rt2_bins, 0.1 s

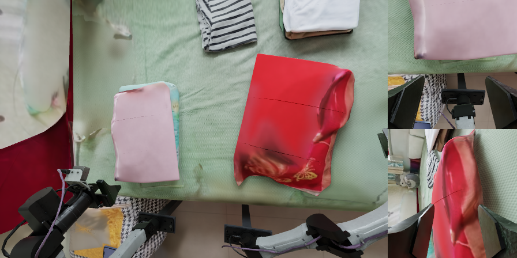R 475 -662 146, 95 15 -26, -20 -36 -91, 61. L 270 279 320, 47 1 -88, 2 -100 0, 87. Camera 461 -193 855, 4 26 -97, 1 -97 -26

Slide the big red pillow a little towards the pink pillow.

0 128 130 108 129 129 128 79 128 128 128 128 128 128 0
